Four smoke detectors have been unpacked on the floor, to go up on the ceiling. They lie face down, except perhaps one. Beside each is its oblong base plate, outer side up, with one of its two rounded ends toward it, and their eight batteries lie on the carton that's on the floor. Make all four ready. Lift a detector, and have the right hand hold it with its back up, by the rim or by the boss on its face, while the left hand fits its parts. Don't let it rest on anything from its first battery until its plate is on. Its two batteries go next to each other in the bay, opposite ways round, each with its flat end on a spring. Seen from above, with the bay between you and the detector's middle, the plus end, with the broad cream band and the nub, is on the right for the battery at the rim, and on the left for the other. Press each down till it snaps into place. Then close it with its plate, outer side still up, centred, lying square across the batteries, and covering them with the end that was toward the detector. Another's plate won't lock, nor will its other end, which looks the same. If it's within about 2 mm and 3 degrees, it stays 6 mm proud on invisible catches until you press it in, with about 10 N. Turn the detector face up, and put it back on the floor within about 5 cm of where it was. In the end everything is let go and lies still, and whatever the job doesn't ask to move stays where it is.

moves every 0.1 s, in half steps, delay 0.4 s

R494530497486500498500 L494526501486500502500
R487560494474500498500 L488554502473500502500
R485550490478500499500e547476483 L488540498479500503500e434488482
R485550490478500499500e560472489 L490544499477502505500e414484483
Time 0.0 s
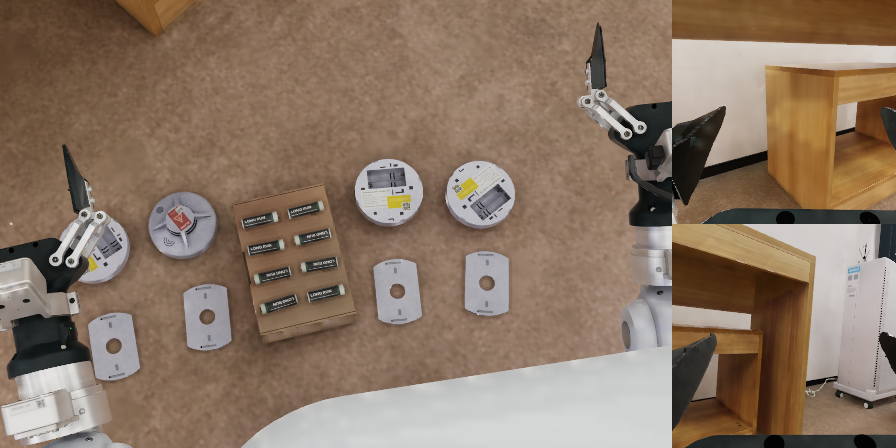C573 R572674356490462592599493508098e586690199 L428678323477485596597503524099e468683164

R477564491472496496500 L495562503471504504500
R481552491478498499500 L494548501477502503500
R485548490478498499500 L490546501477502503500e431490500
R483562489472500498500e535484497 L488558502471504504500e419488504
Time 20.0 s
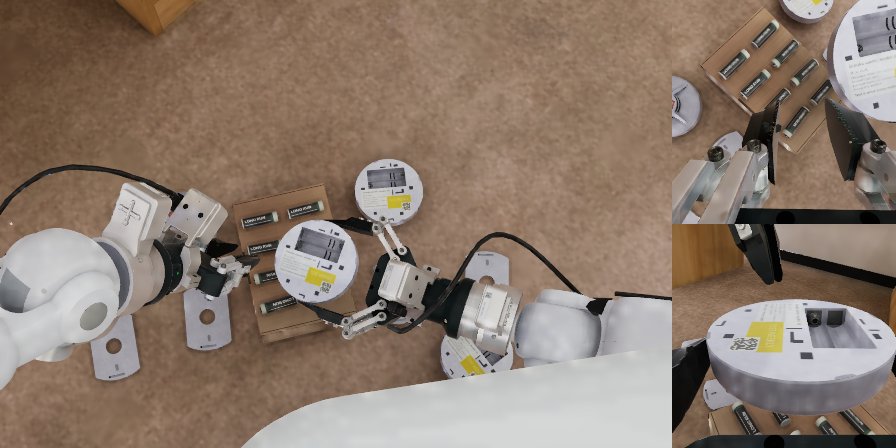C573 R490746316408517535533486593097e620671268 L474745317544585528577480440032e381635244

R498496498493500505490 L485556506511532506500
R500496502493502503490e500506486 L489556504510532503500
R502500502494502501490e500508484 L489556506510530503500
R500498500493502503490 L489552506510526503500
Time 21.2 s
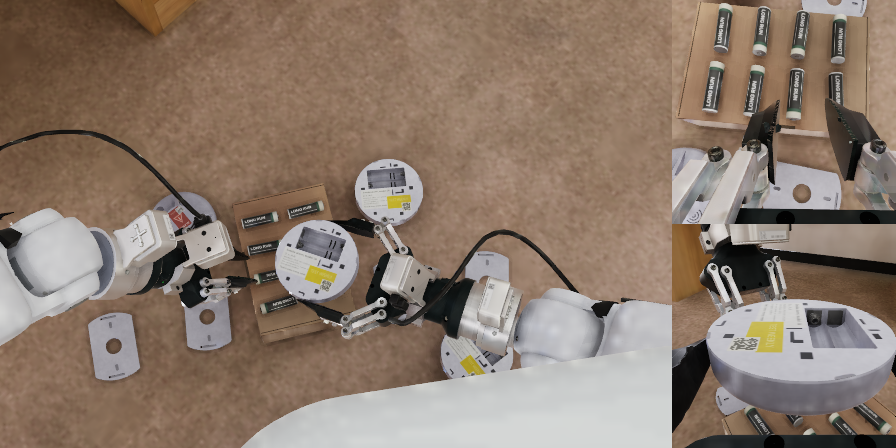C573 R490746316408517535536497593097e621673264 L473768318556582515529497404032e390642258

R498500498498500502490 L491516507
L489512504
L490508501
L492506501
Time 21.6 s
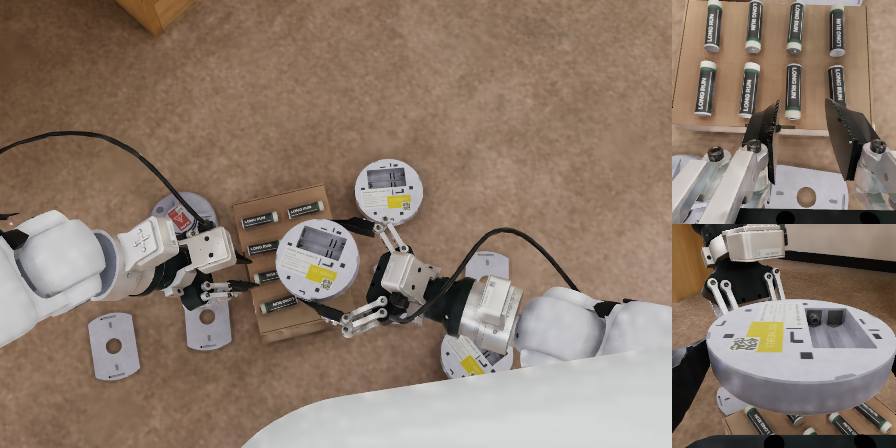C573 R491746316408517535536498593097e621674262 L474772318557581513524499403032e391645259

L491504503
L493504503
L493504503
L494504501
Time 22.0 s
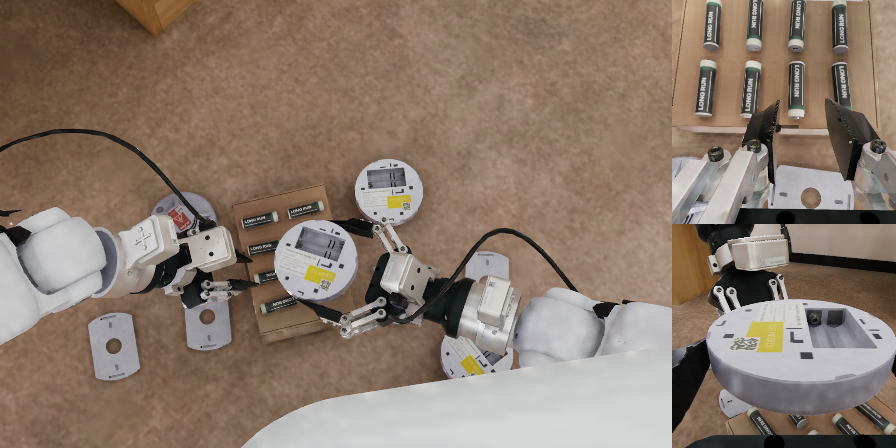C573 R490746316408517535536499593097e620674261 L474773318557582513523499403032e392646260

L496504501
hold
hold
hold
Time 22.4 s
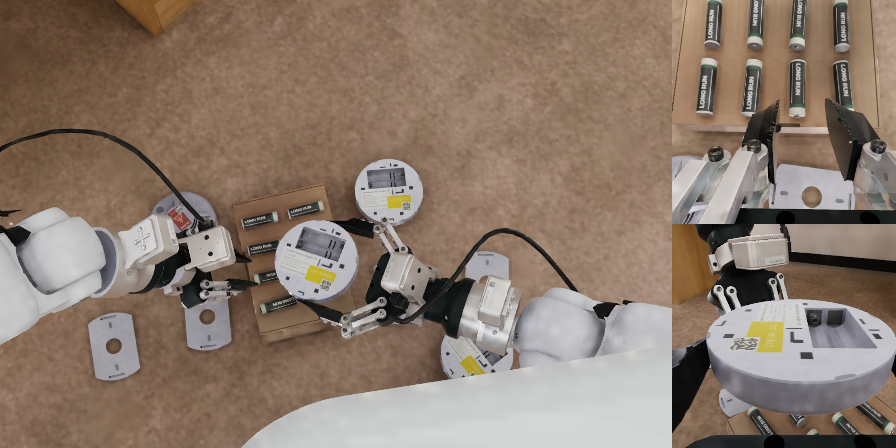C573 R490746316408517535536499593097e620675261 L473773318556582513523500403032e392646260

hold
L518524505
L533548509
L525536506
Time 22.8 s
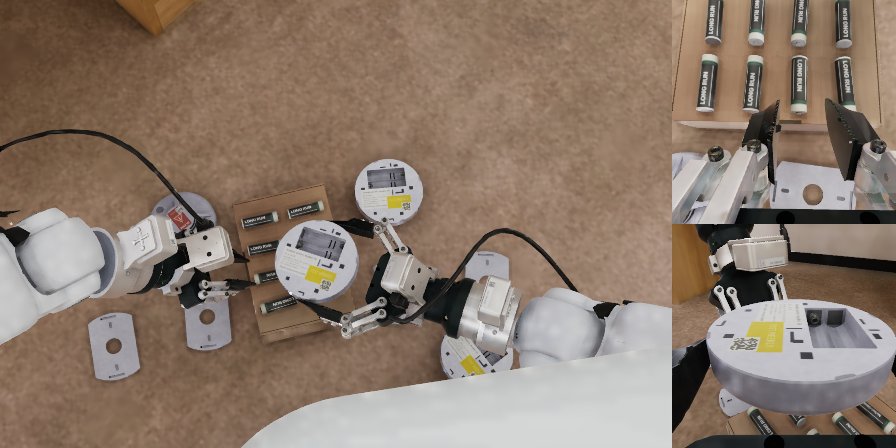C573 R490746316408517535536499593097e620675261 L473774318556582513523500403032e393646261

L511522508
L508522511
L516518504
L505512505
L499504506502500500468
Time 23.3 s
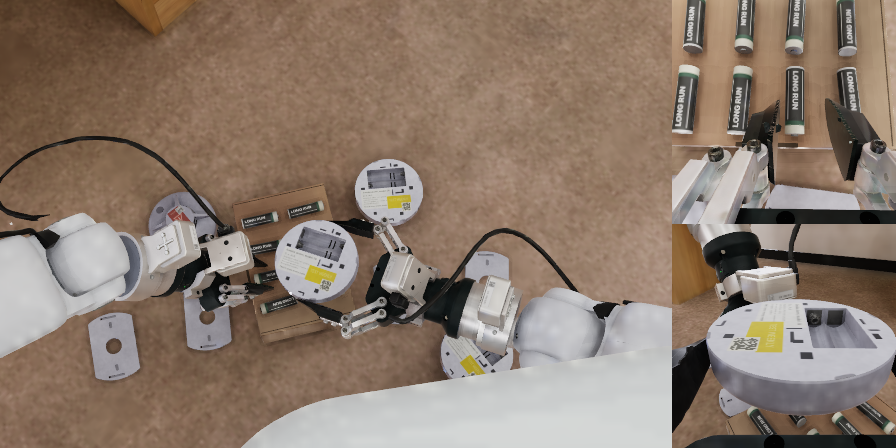C573 R490746316408517535536499593097e620675261 L478781319556582513523499403032e397651264

L501500504502500500468
L502498502500500500479
L502498500500500500488
L502450500500500500488
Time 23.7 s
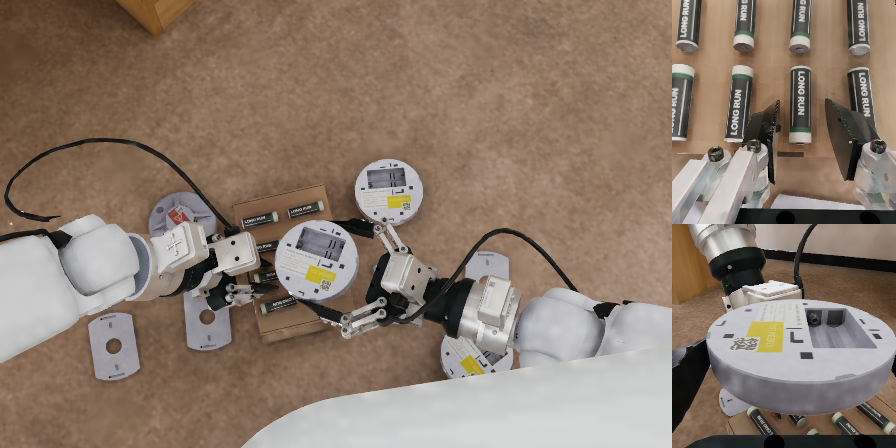C573 R490746316408517535536499593097e620675261 L479784320556582513523500403027e399653265

L500402500500500500488
L501426504e467466475
L510474499e490498484
L505500493
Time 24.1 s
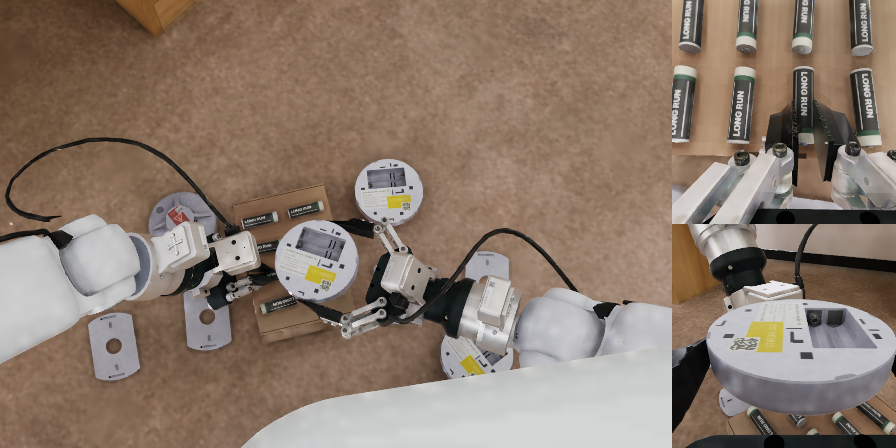C573 R490746316408517535536499593097e620675261 L479784320556582513523500403013e399653265

L496498499
L496498501
L496500501
hold
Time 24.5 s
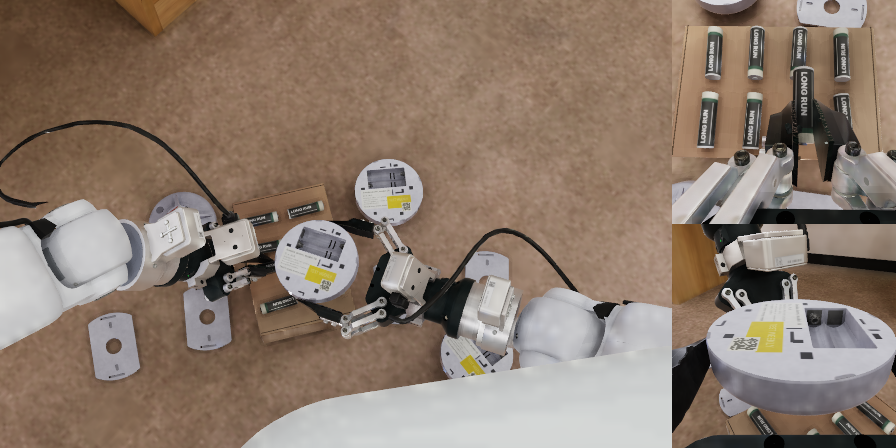C573 R490746316408517535536499593097e620675261 L480772320556582513523500403013e394647262

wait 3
L501454510497514493490
L503410521496526489490
L503396559500528488490
L510406566498528486490
L515414575498528484490e533496547
L512416581500526484490e543506551
L525414548501524482490
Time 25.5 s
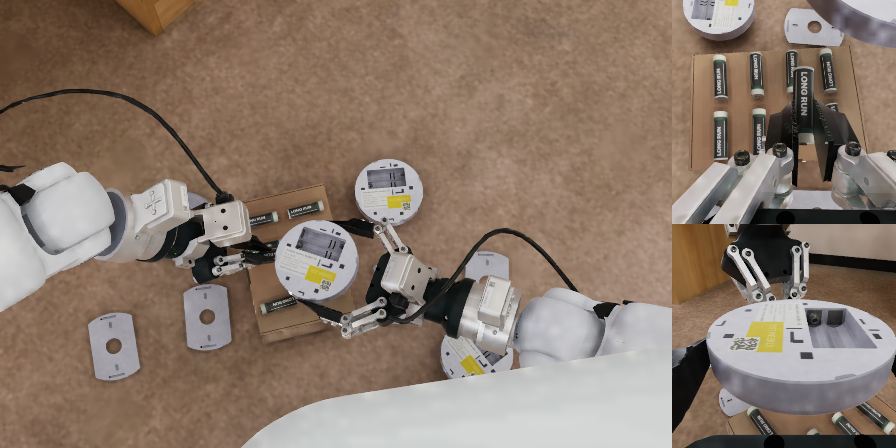C573 R490746316408517535536499593097e620675261 L480760322561579503510496401013e394643264

L537410512501524480490
L541440470501522482490
L540468451500518484490
L535480441500516486490
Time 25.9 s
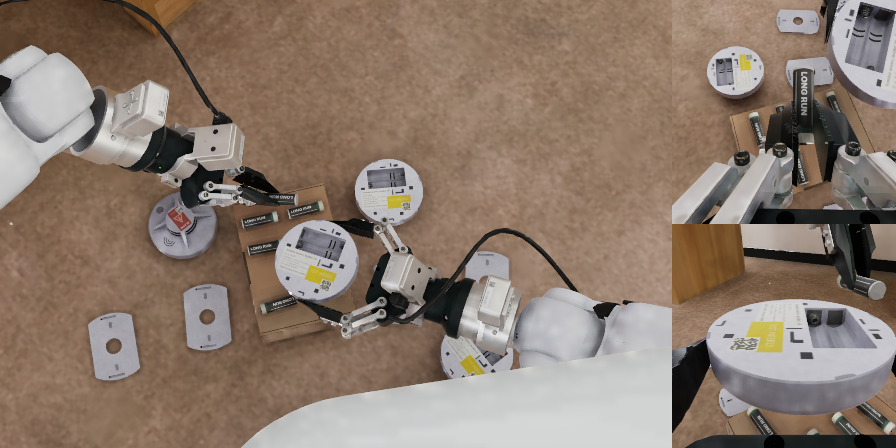C573 R490746316408517535536499593097e620675261 L483744333569572489490494401013e399641272

L522486459499510492490
L518508476499508494490
L515524482501508494490e514530500
L515528484501506494490e514530500
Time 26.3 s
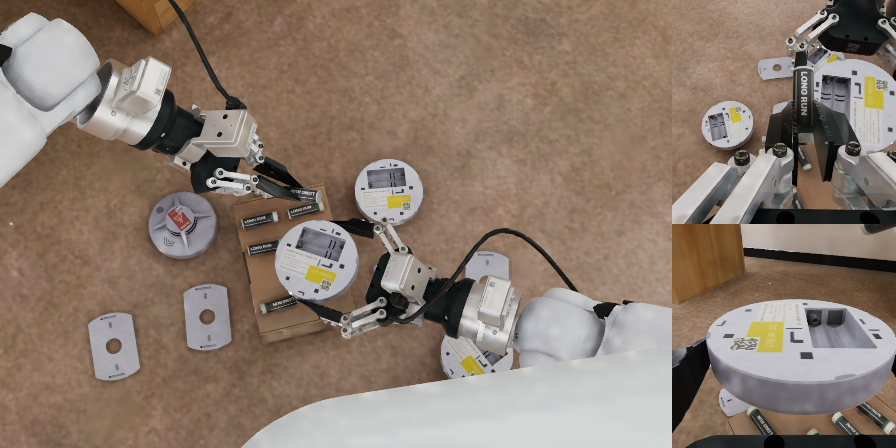C573 R490746316408517535536499593097e620675261 L490731330575563478474497403013e401640275

L512520490499504494490
L511516494
L509516493500502498490
L509514493501502496490
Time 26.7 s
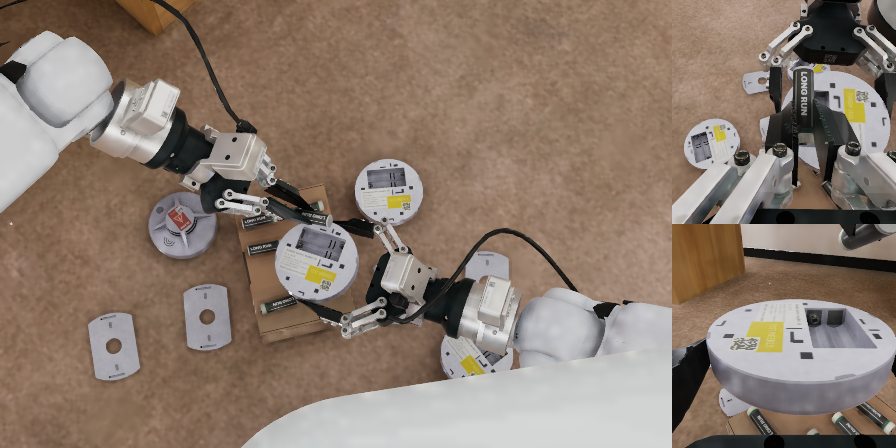C573 R490746316408517535536499593097e620675261 L494733323576558473468499405013e401643274

L509514491
L509514491500504498490
L509510493
L505506495
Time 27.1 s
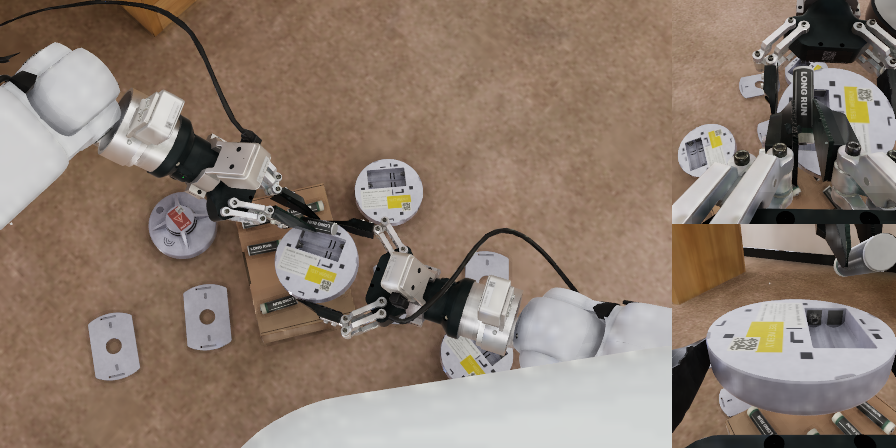C573 R490746316408517535536499593097e620675261 L495736322578556472466499406013e403646274

L503504496
L503502496
L505502497
L505502497
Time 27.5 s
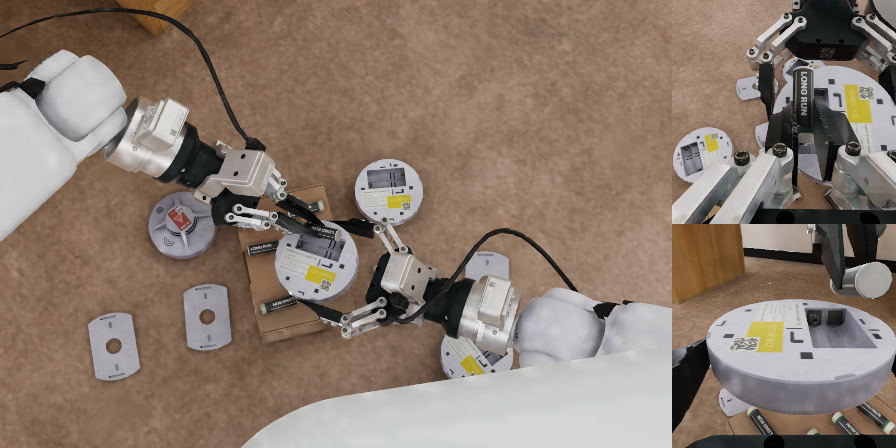C573 R490746316408517535536499593097e620675261 L496738321578556471465500406013e404648275

L504502499
hold
hold
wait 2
L502506500
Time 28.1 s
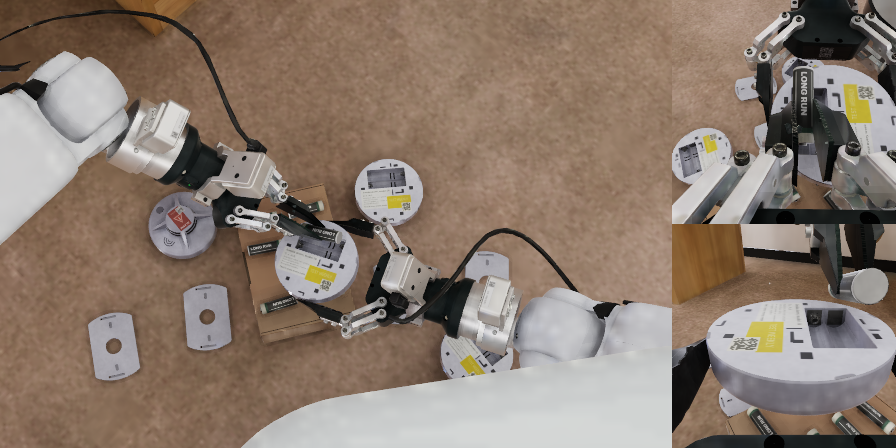C573 R490746316408517535536499593097e620675261 L496738321578556470464500407013e405648275

L502514498
L500518498
L498518500
L498512502
L498506502
L498502502500500500514
L498500500500500500508
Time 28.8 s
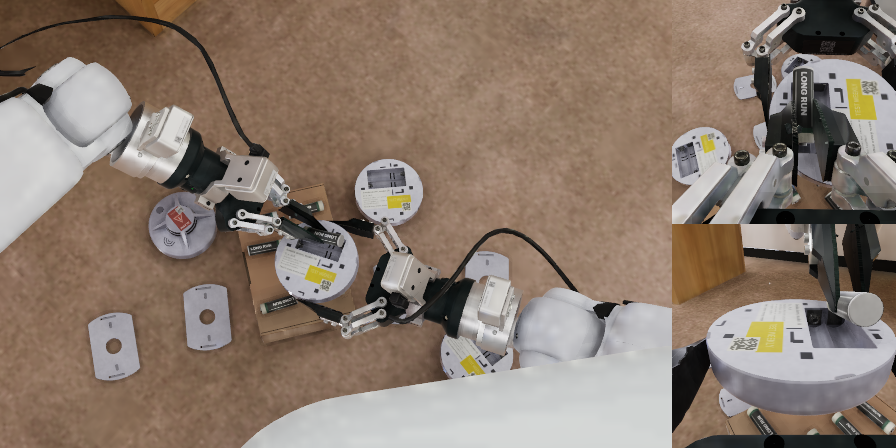C573 R490746316408517535536499593097e620675261 L497741321578555470464500407013e406649275

L498500500498500500505
hold
hold
hold
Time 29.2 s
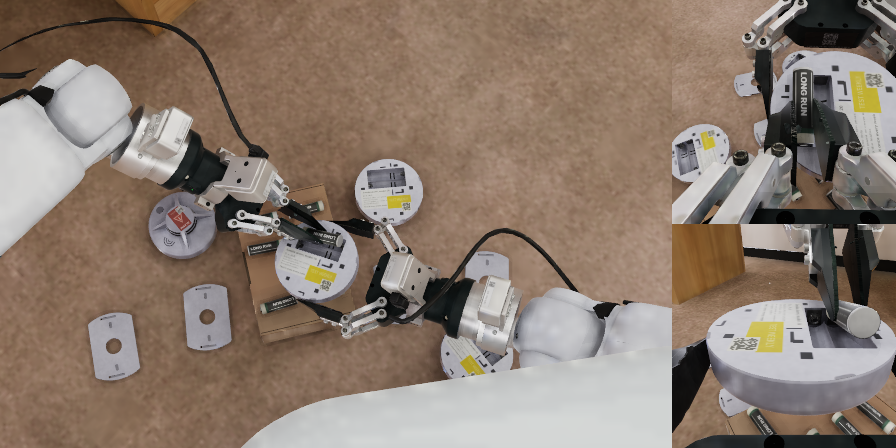C573 R490746316408517535536499593097e620675261 L497742321578556471464500407018e406650275

hold
hold
L507490497506500513500
L511482496510500526500
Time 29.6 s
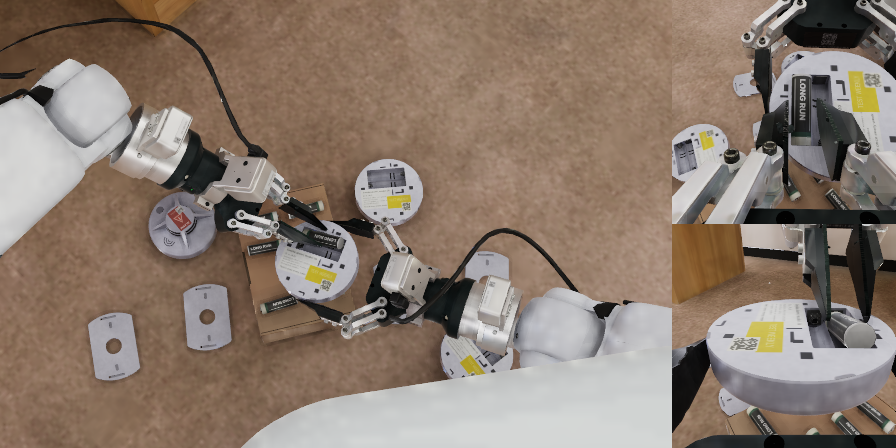C573 R490746316408517535536499593097e620675261 L496742321578555470464500407021e406649276

L509480493512504528488
L507490491512504528488
L503504492506502515492
L505510493
L499514496
L501510496
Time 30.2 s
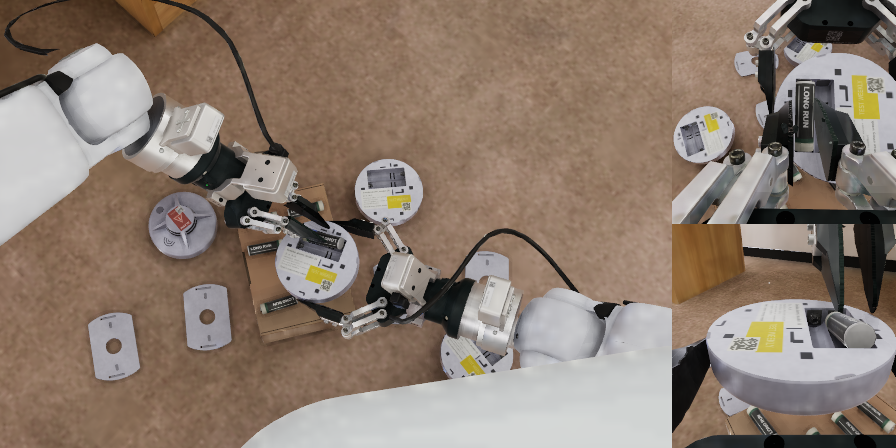C573 R490746316408517535536499593097e620675261 L497740321566570475465500406013e403643276

L499514494
L499516492
R500496502 L499518492
R498494502 L499522492
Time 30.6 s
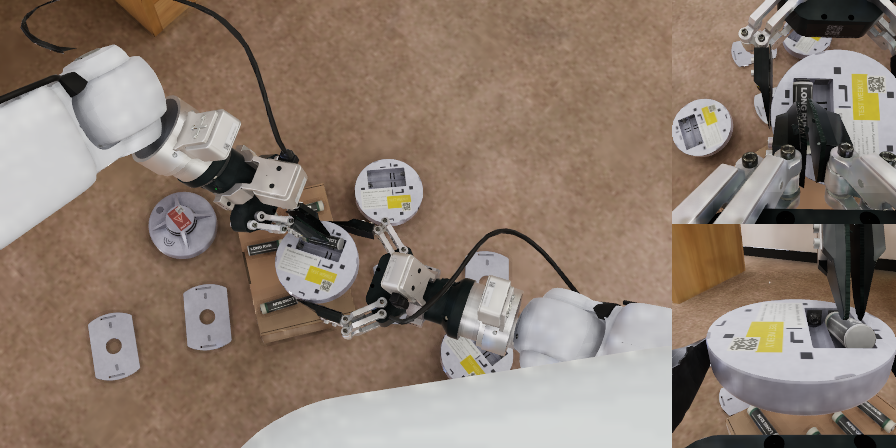C573 R490746316408517535536500593097e620675261 L498741320564573475464500407008e403641276

R498494502 L498522490e501516494
R496492501 L496518489e499514492
R498494502 L495510493
R498492502 L495510493
